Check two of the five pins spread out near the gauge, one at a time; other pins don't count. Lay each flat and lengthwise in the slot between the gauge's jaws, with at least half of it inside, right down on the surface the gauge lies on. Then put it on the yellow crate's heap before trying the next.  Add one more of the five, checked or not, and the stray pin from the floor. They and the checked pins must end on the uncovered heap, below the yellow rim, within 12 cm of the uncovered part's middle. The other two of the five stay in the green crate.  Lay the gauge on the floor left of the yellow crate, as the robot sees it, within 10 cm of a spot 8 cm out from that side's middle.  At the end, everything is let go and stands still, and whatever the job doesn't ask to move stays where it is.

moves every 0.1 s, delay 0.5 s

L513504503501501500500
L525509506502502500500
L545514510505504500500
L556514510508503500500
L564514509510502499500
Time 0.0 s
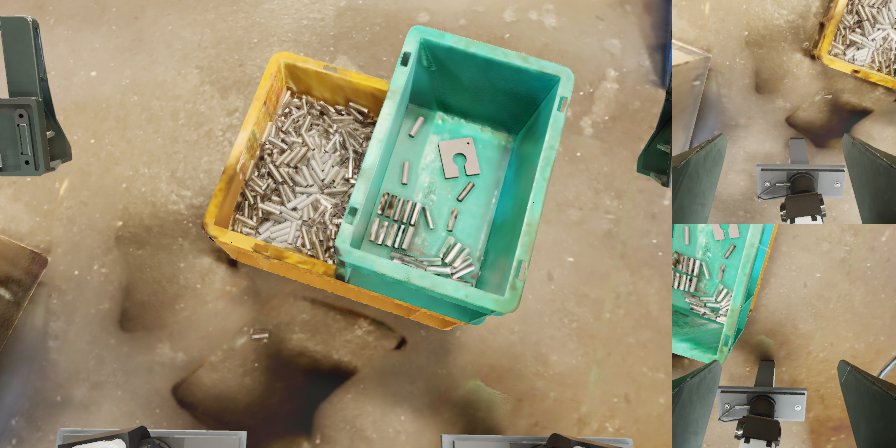C574 R571603293500589546600501498087 L434603297502587549600499498087

L565515510509501499500
L564517511509500498500
L563518513509499498500
L563520514508499499500
L564523516507499499500
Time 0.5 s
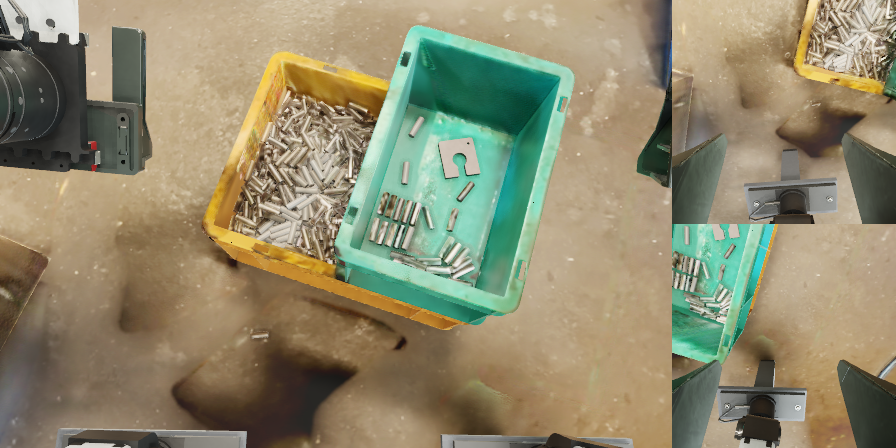C574 R571603293500589546600501498087 L451611302507586551599499487087

L564526517506500500500
L563527517506500500500
L564525517507501499500
L564524517507501499500
L559521516507501499500
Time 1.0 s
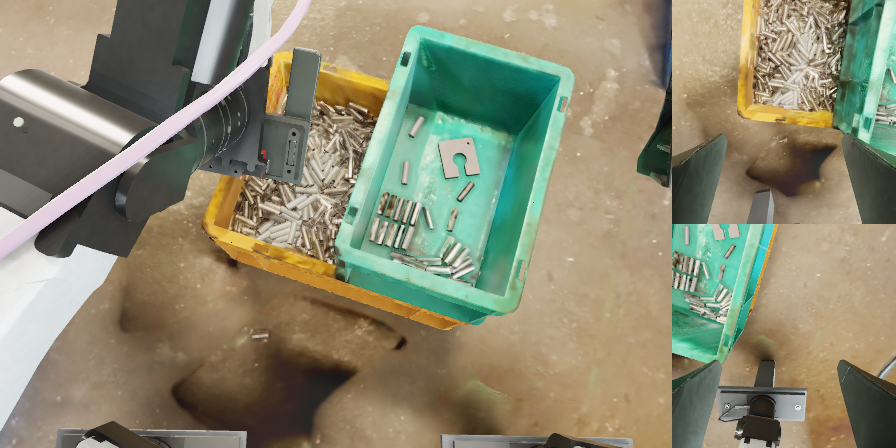C574 R571603293500589546600501498087 L482619307516578560597499476087

L555515517507501498500
L546502517508501496500
L539495516508500496500
L530491514508500496500
L527491512507500496500
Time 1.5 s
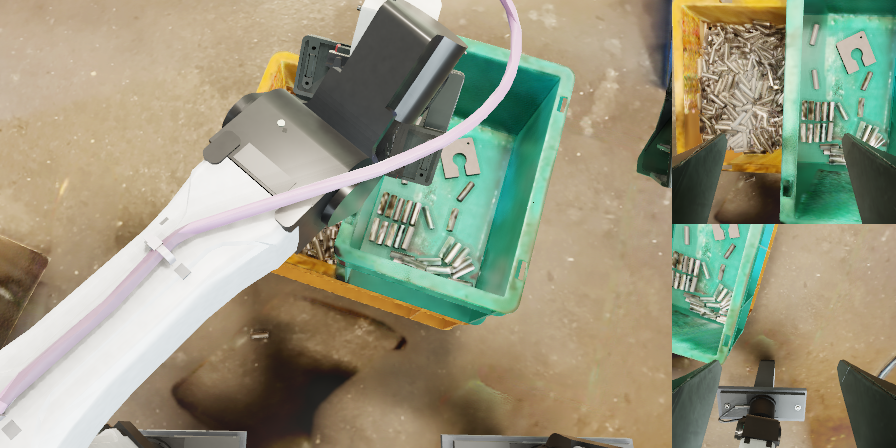C574 R571603293500589546600501498087 L511633313521574564595500469087

L517490509505499497500
L512488508504499497500
L508486507504498497500
L508485506504498497500
L507486506504499497500
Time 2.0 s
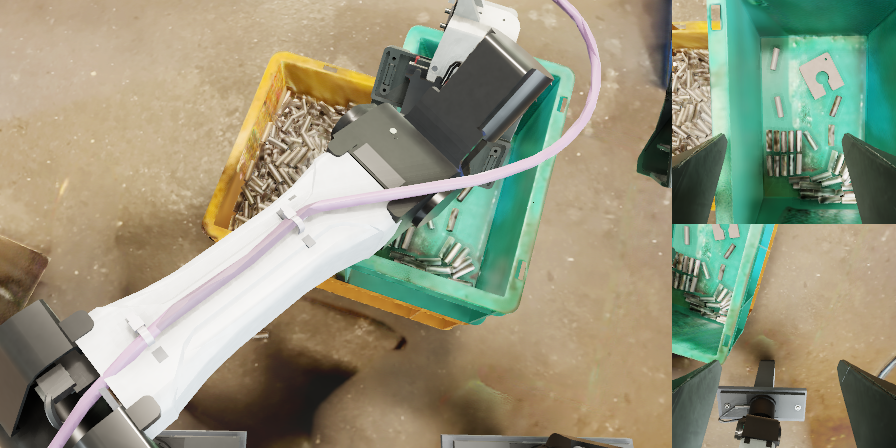C574 R571603293500589546600501498087 L527640316524571567594501465087

L507487506504499497500
L506490504503499498500
L504493503
L502497501
hold
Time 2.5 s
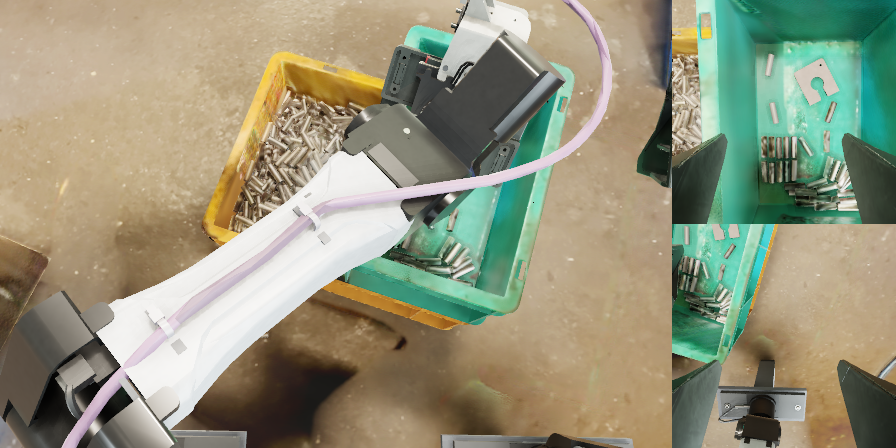C574 R571603293500589546600501498087 L529641317524570568594502465087

hold
hold
L507515497497507499470
L514529494494514497470
L521554486488525498460
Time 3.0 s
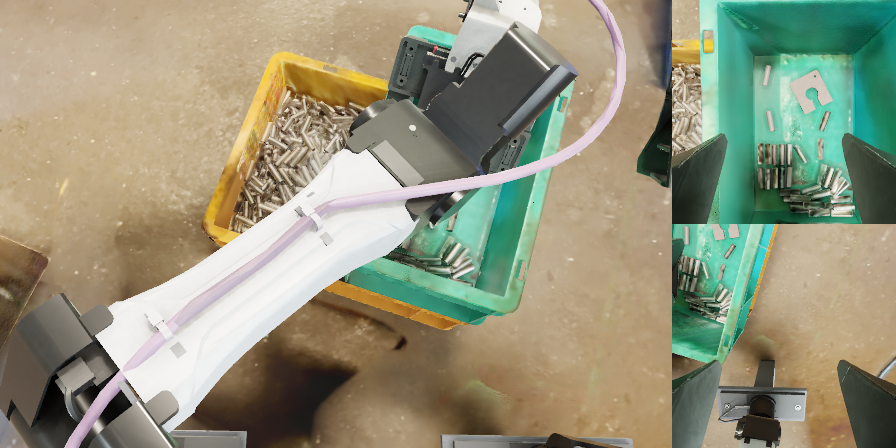C574 R571603293500589546600501498087 L531638319525567570594501466087

L523577478482533501463
L521583477481534503474
L515577479483532503492
L509559482487525501500
L505546485491520500500
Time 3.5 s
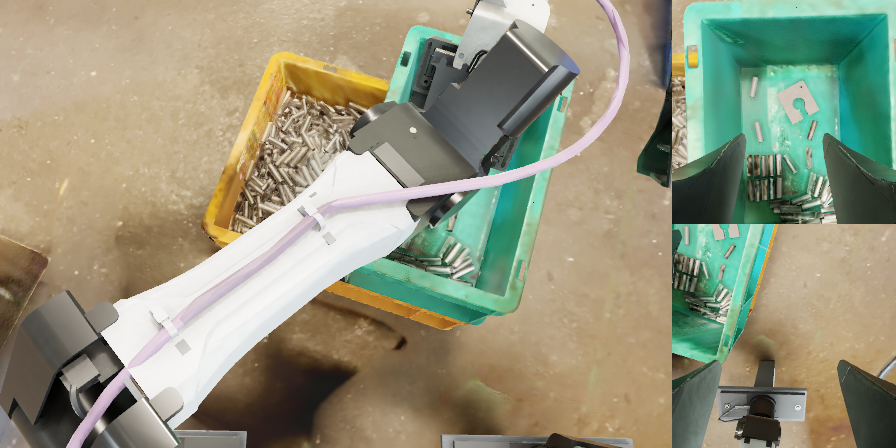C574 R571603293500589546600501498087 L535638319533564569592495461052

L500537489493514500500
L495533492495509501500
L491530493495506502500
L489526494496504502500
L490520495496503502500
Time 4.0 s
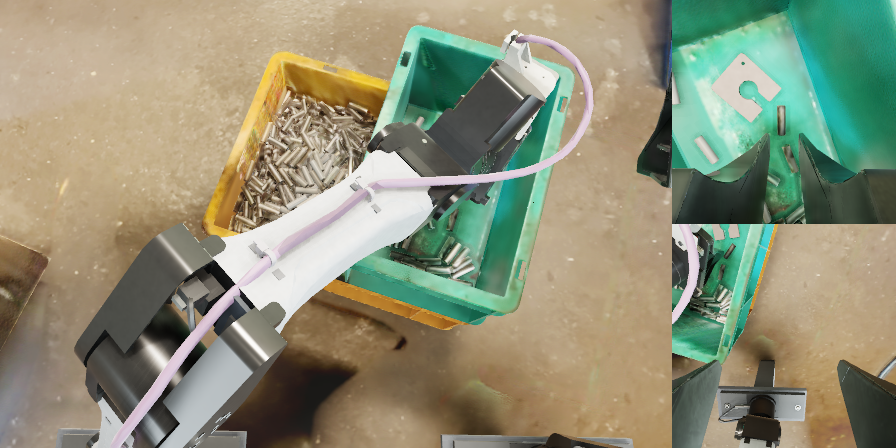C574 R571603293500589546600501498087 L545665314551575543574487434021

L489516496497502502500
L489513496497502502500
L489512496497502502500
L489512496497502502500
L489512496497502502500
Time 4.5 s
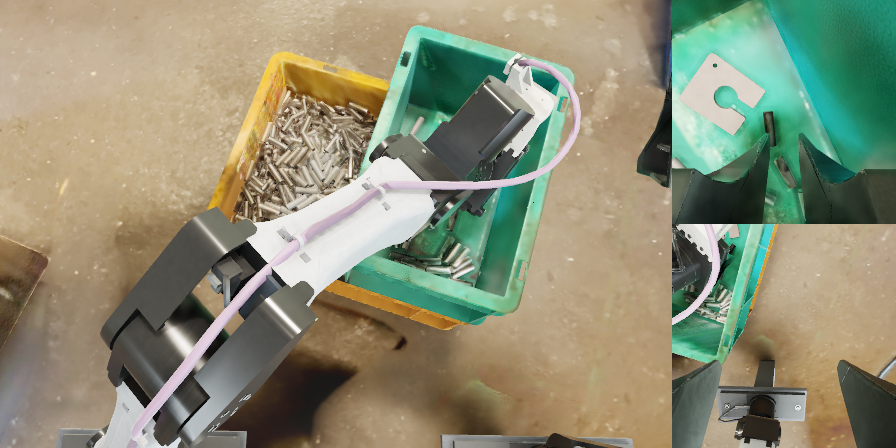C574 R571603293500589546600501498087 L547673312555575537569485429021

L491509498497502501500
L495504499
L498502499
L500502497
L500501498
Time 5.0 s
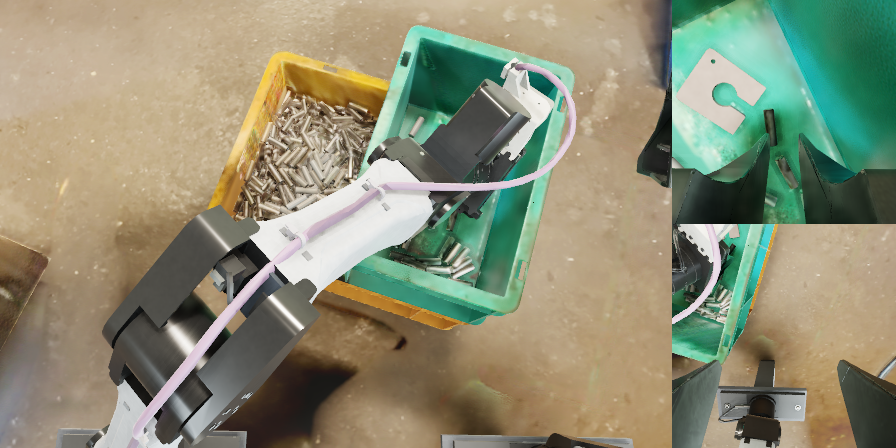C574 R571603293500589546600501498087 L546674312554576536568485429021

hold
hold
L498504500
L497506501501499501500
L497509501
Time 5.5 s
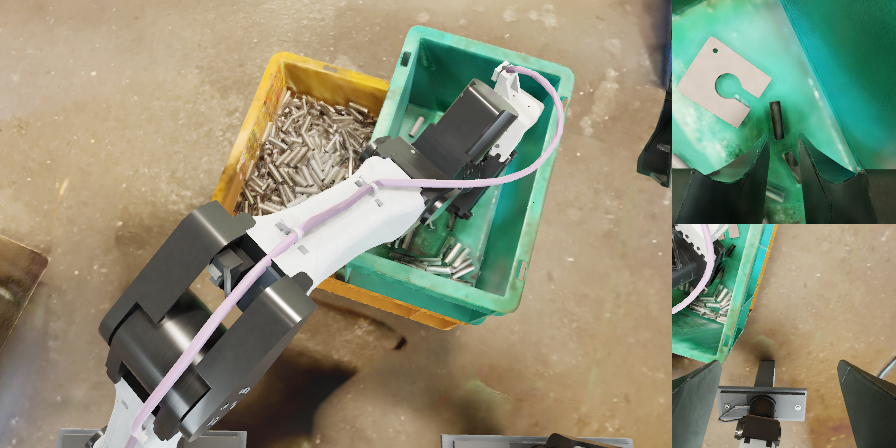C574 R571603293500589546600501498087 L544676312555577533567484428021

L499509502
L499509502
L499509502
L499505502
L499503502
L499501503
L500500503
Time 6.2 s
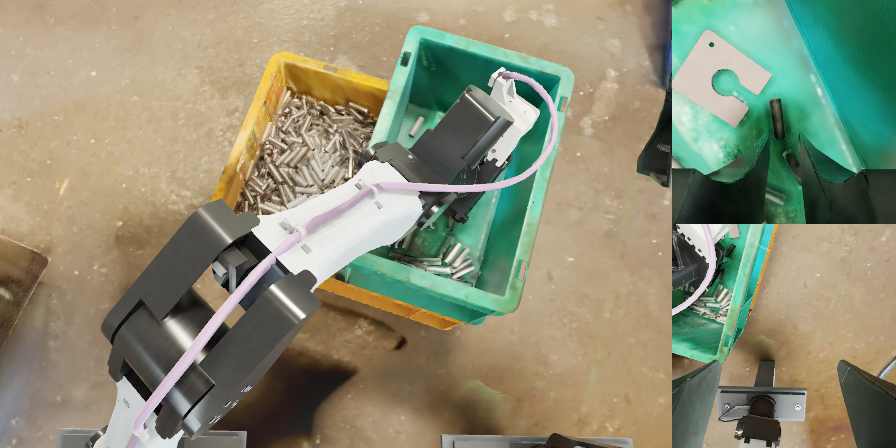C574 R571603293500589546600501498087 L543679311555577533567483428021

L500500503
L500500503
L500500503
L500500502
hold
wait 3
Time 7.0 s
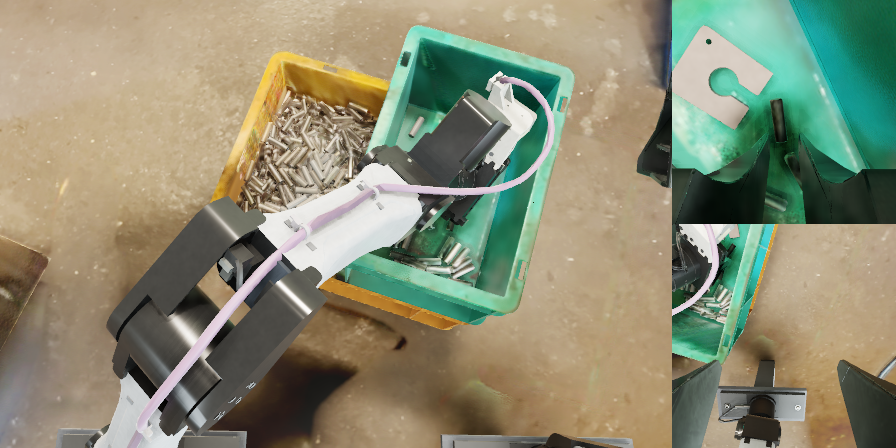C574 R571603293500589546600501498087 L543680311554577533567484428021

hold
L500504499499500501500
L499508499
L499509499498500501479
L498510498498500502479
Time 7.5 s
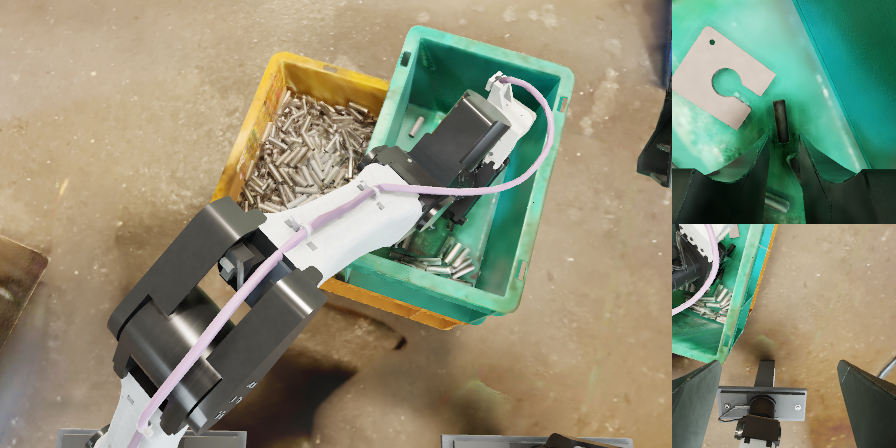C574 R571603293500589546600501498087 L543681311554577534568484428021

L498510497498500502492
L498510497498500502492
L501491500501501499492
L505471503504501495492
L506465503505501494492
L506459504506501494492
L507455506505499494492
L508455507503498496492
L507461508500487495492
L508463512499476492492
L505469512498467491492
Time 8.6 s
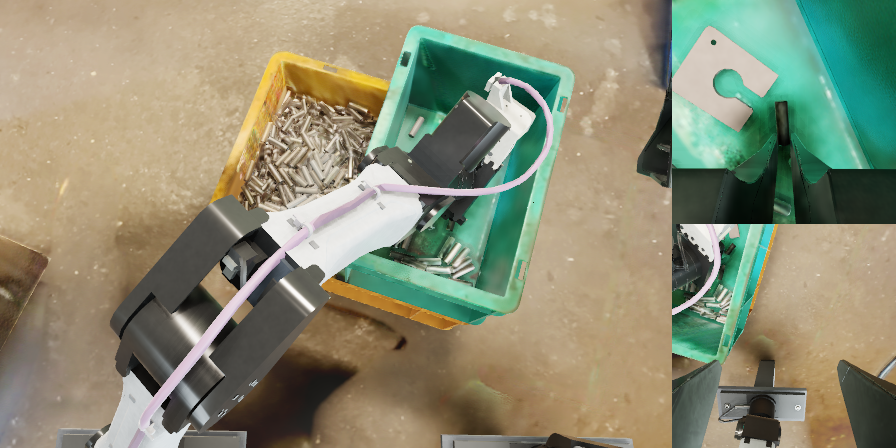C574 R571603293500589546600501498087 L543681312554577534568485428009

L504471512498462491492
L507472512499462490492
L509473512501462489492
L508476513502464489492
L507480513502466489492
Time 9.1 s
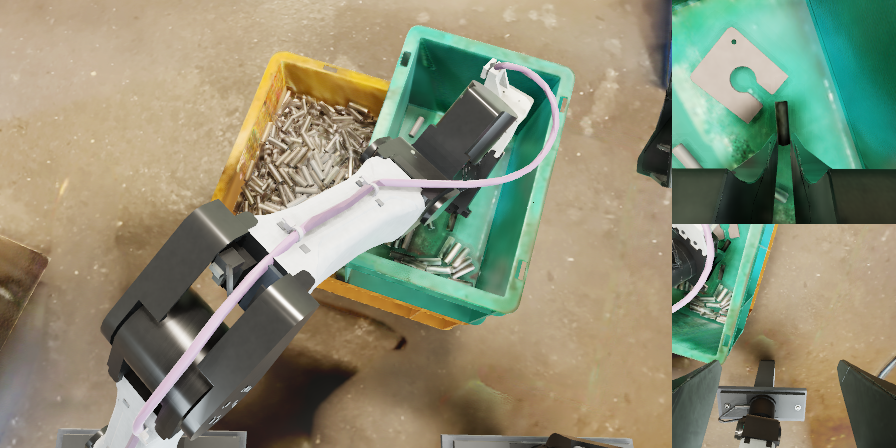C574 R571603293500589546600501498087 L542677313548579539577484438009

L507484512503469490492
L507488511503472491492
L507497508502480493492
L507503505502488495492
L507503504502493496492
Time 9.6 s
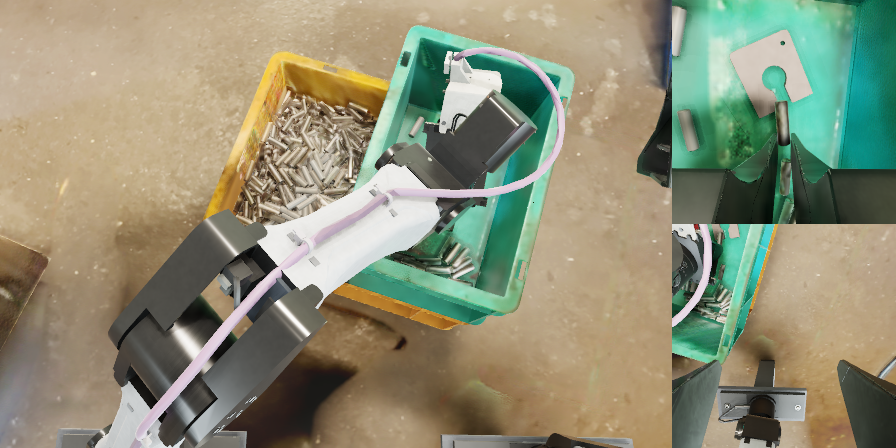C574 R571603293500589546600501498087 L541675316532578554595478476009

L507502502502496497492
L506500500502497498492
L505499499
L504498498
L504498497
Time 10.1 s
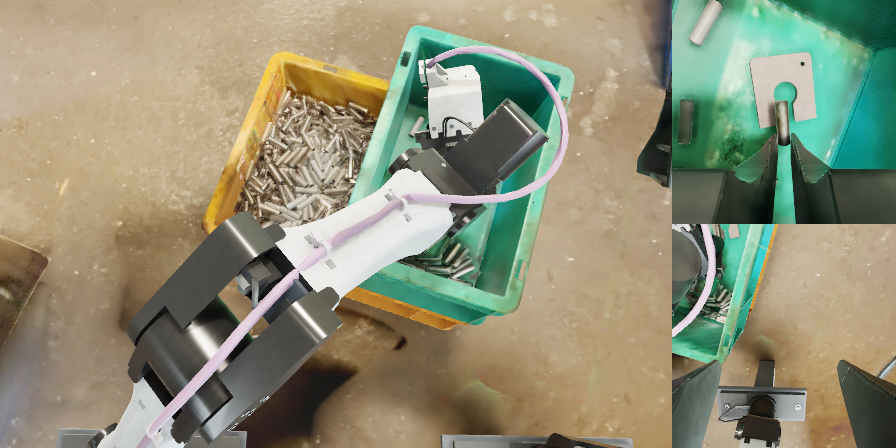C574 R571603293500589546600501498087 L541676318521576562596472501009

L504498497
L504498498
L502498499
L501498500
hold
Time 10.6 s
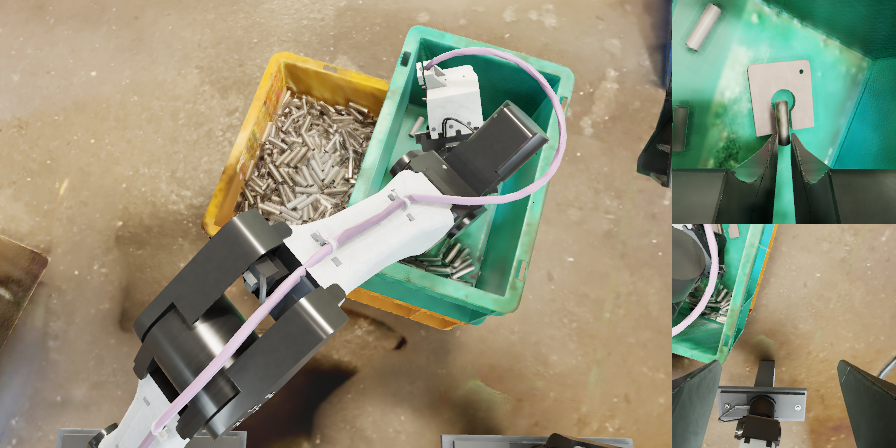C574 R571603293500589546600501498087 L542677319521574563596471503009

hold
hold
hold
hold
hold
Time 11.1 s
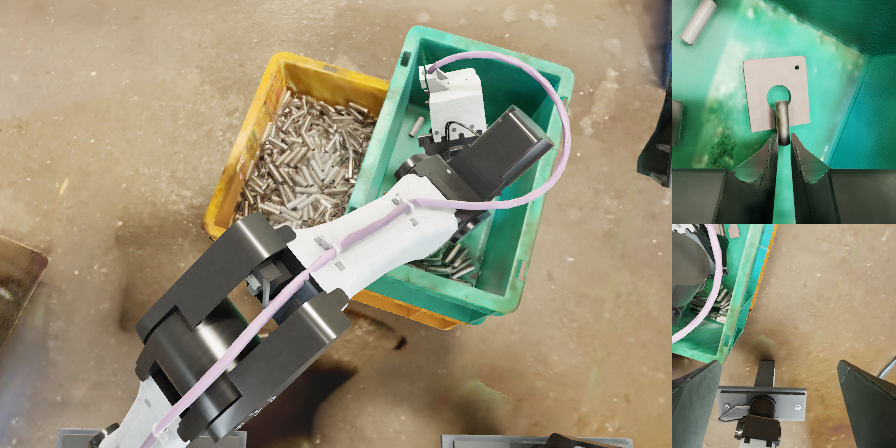C574 R571603293500589546600501498087 L543677318521574564596471503009

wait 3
L502501499500500498492
L503503498500500496492
L502507497500499496492
L498513494498500498492
L497512493
L497509494
L498508495
L498508495
L498509495
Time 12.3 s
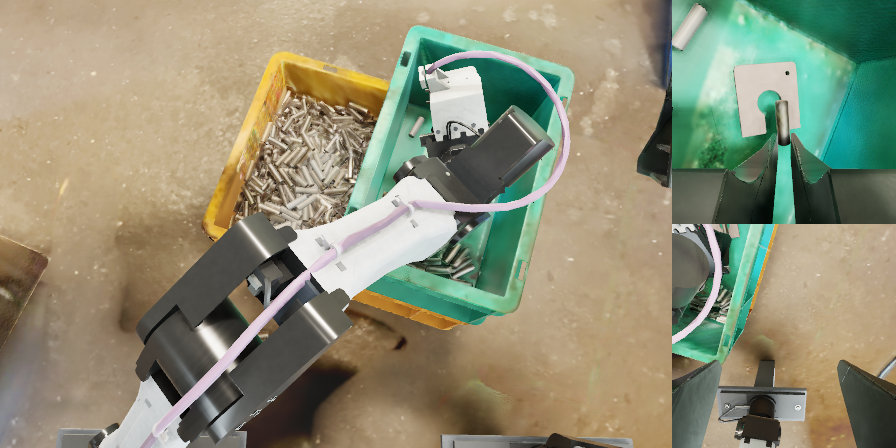C574 R571603293500589546600501498087 L544677319523572566594467504009

L498511495
L498511496
L498512496
L497512496498500500506
L497511496
L497510496
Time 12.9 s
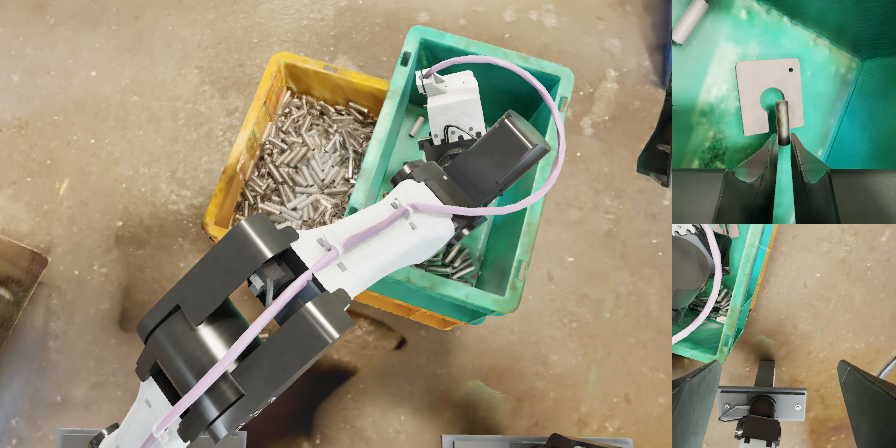C574 R571603293500589546600501498087 L544678319523572566594466504009

L498509496
L498509496
L498507497498501501509
L499504498
L499501499499500500514
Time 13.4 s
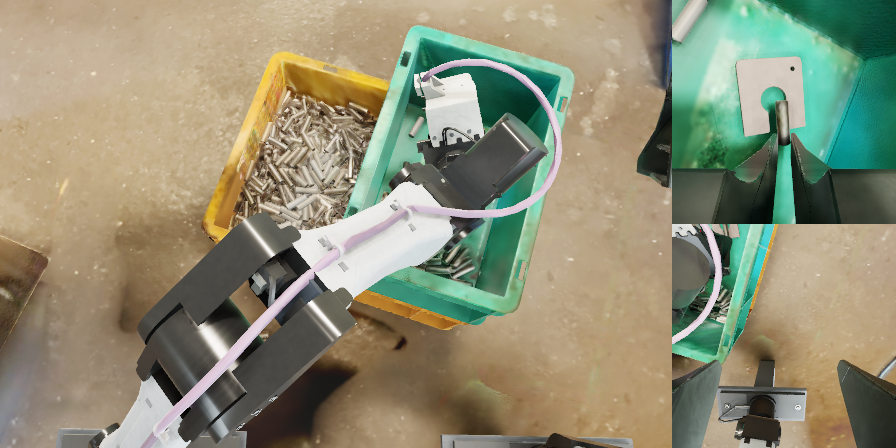C574 R571603293500589546600501498087 L544679319524572566594465504009

L500500499
hold
L498500500500500501494
L498500500500500501494
hold
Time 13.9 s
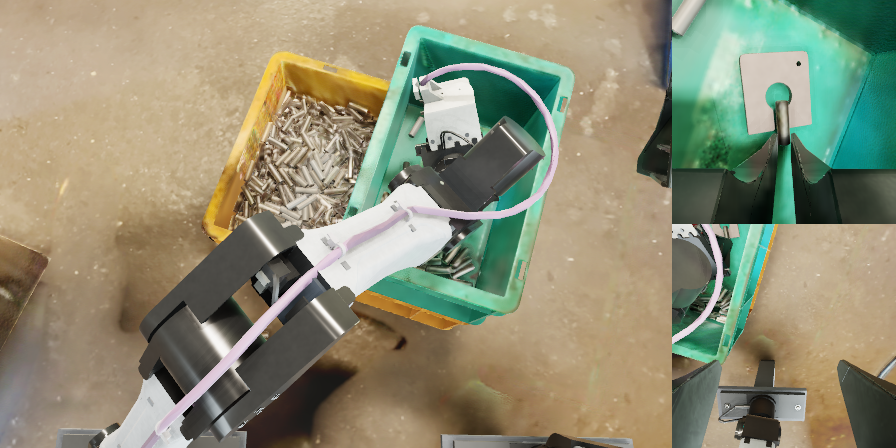C574 R571603293500589546600501498087 L544681318524573565594466504012

hold
hold
hold
L499498503502499500500
L498497505503499501500
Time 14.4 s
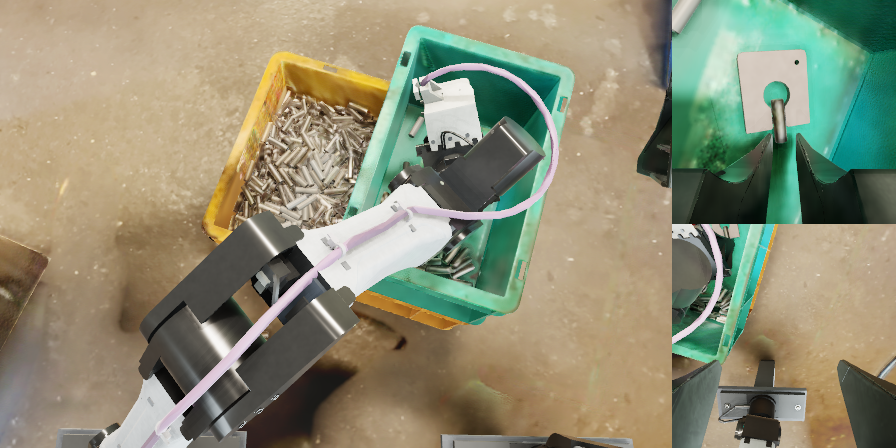C574 R571603293500589546600501498087 L544681318524573564594465504017

L497502504502499502500
L496507503
L496510503501499503483
L495513502500499503483
L495512501500500503492
L495512501499500503492
L500493501501500500492
L505473501503501496492
L505467503504501495492
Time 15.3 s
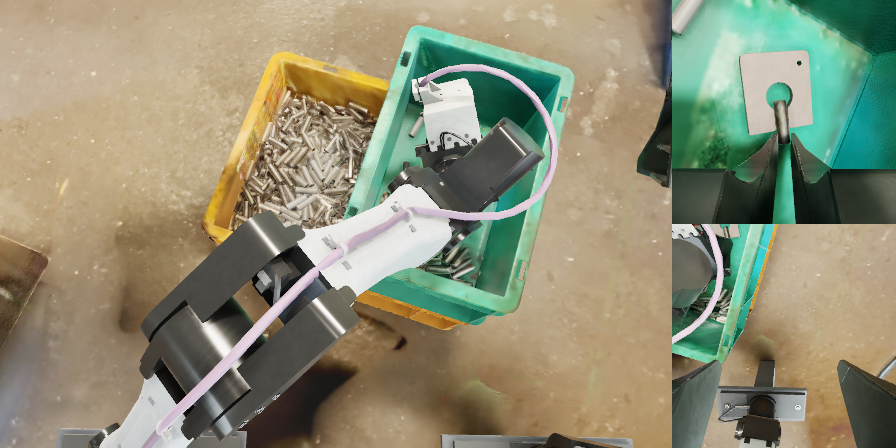C574 R571603293500589546600501498087 L544681318523572565594466505009

L505461504504501494492
L507452506504500495492
L508445508504500496492
L500428511504502497492
L491412514504504497492
L482396515505508497492
L474389521506509496492
L464394523506510498492
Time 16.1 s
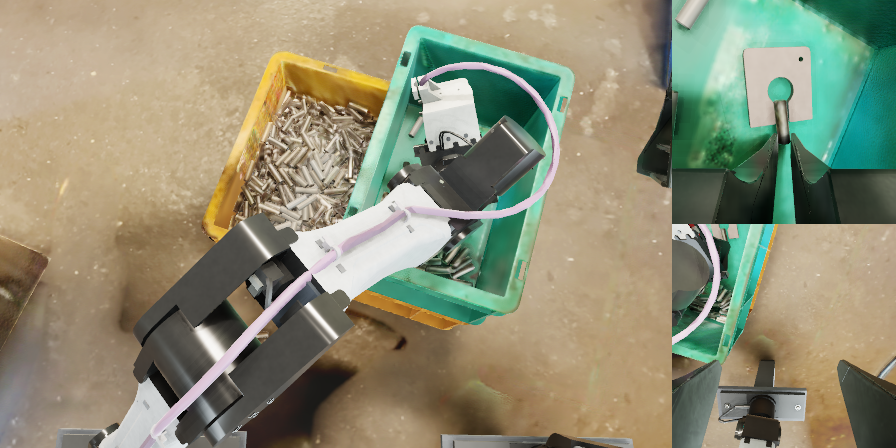C574 R571603293500589546600501498087 L542679316522575563595468505009

L460402521506512499492
L456421520506513500492
L454434519507515501492
L452458517507515502492
L453474516508516503492
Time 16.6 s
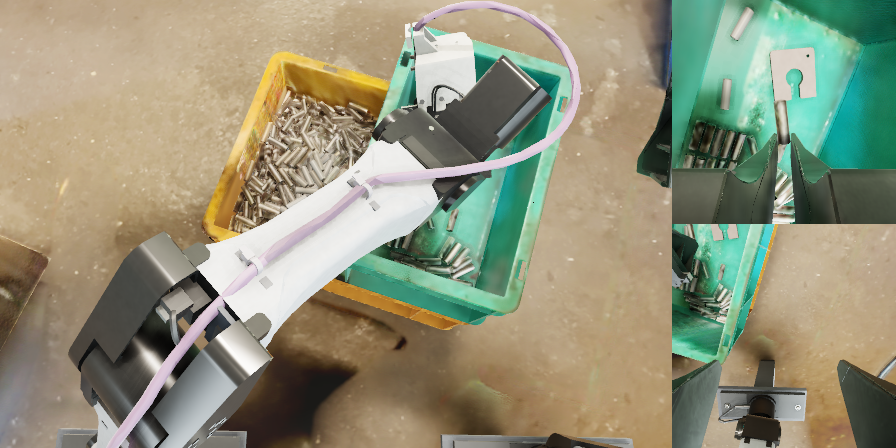C574 R571603293500589546600501498087 L533657317519580556597476501009

L455502511508516504492
L458526507507516506492
L466546502506514508492
L474554499506513508492
L481553498506512507492
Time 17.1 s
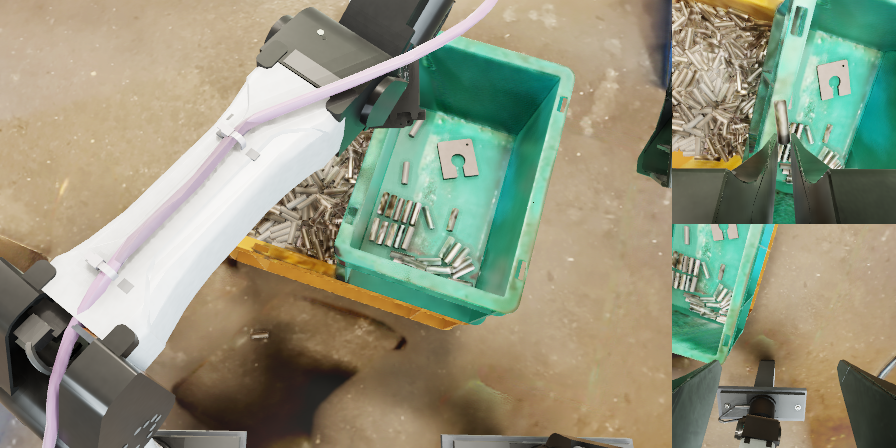C574 R571603293500589546600501498087 L513639324521582554598481490009

L484552499506510507492
L487547501505507506492
L487548499503506507492
L488541499501504506492
L490531502501503504492
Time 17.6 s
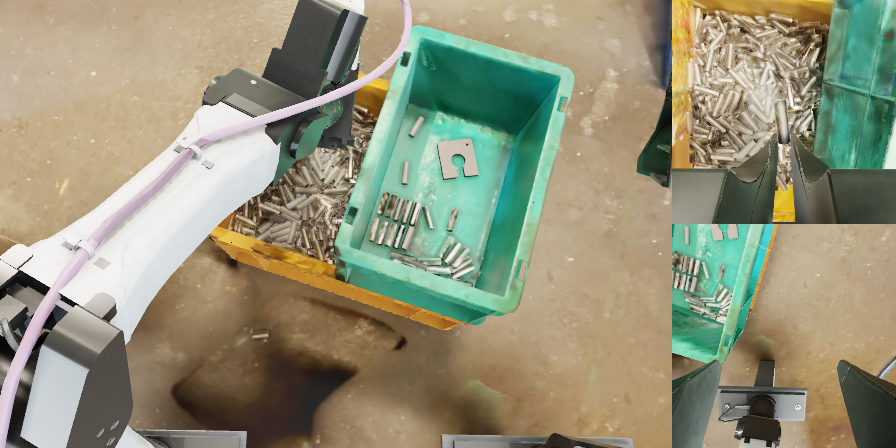C574 R571603293500589546600501498087 L499659327523580556596490475009

L492521505502501502492
L494516506
L495513505
L495510505
L495505504
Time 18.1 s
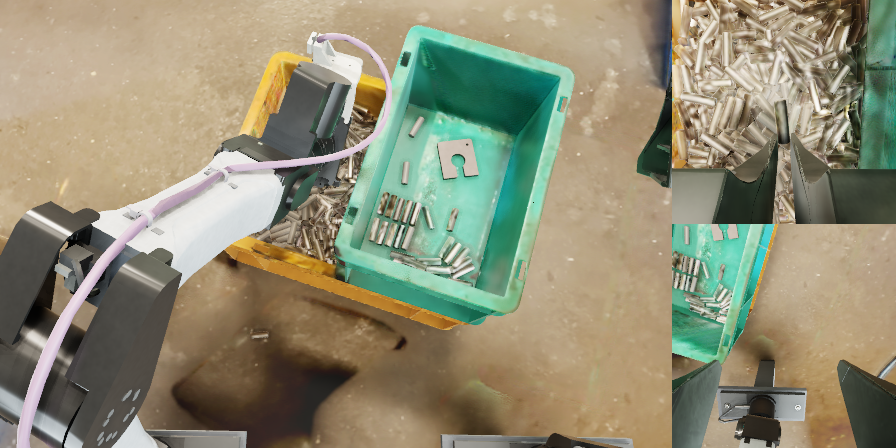C574 R571603293500589546600501498087 L495680326523579557594497465009

L495501505
L495499505
L495499505
L495499505
L495499505
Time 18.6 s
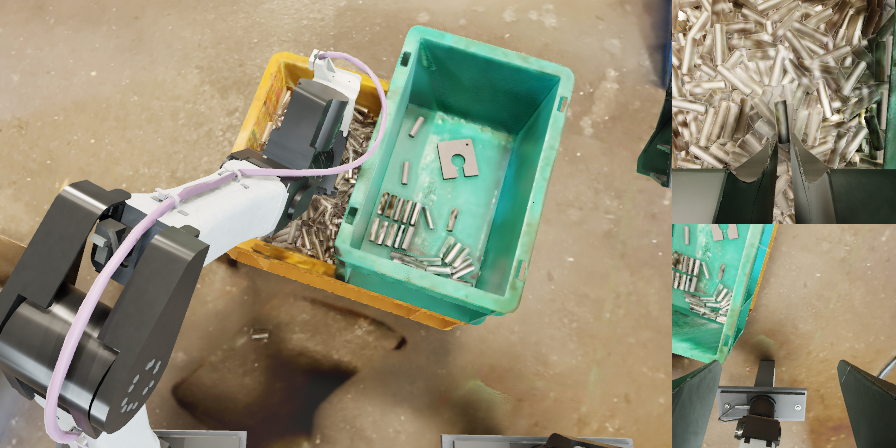C574 R571603293500589546600501498087 L495687326523579557593498465009

L496499504
L498500502
hold
hold
hold
L499500500500500500514
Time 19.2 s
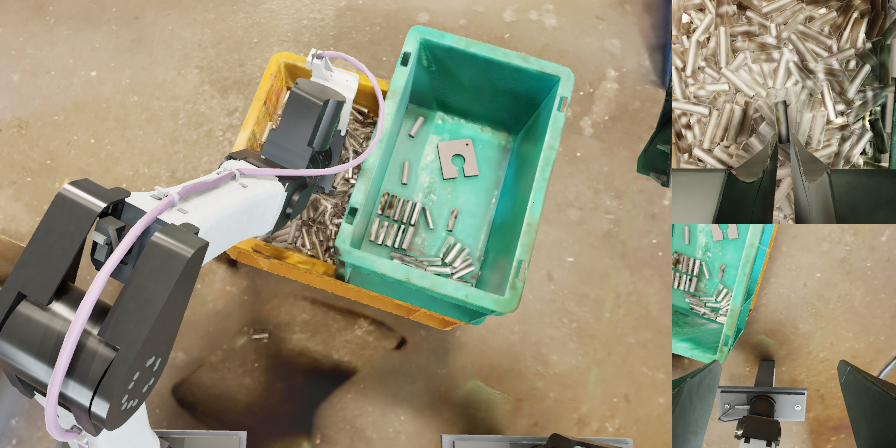C574 R571603293500589546600501498087 L494687327523578558594499465009

L499500500500500500513
L500500500500500500510
hold
hold
hold
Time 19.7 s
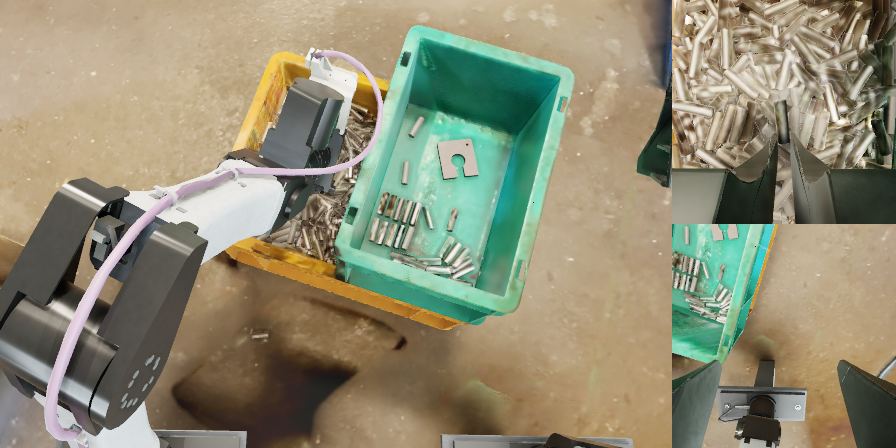C574 R571603293500589546600501498087 L494687327523578558594499465010

L501490500
L501480500
L502462501
L506442505503500499500
L513415510506501497500
